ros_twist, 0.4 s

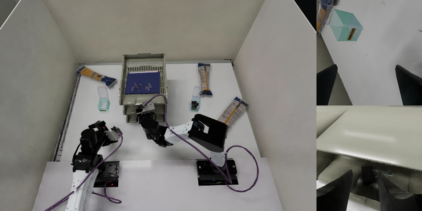R 289 86 148, 94 33 -9, 31 -94 -13, 36. L 208 294 89, 86 -22 -46, -51 -42 -75, 85. Camera -169 -6 968, 50 0 -86, -2 -100 -1

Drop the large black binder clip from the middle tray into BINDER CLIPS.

right_twist: {linear: {x: -0.002, y: -0.002, z: -0.022}, angular: {x: -0.01, y: 0.02, z: 0.00}}
right_gripper: {position: 0.037}
left_twist: {linear: {x: 0.000, y: 0.000, z: 0.000}, angular: {x: 0.00, y: 0.00, z: 0.00}}
left_gripper: {position: 0.085}
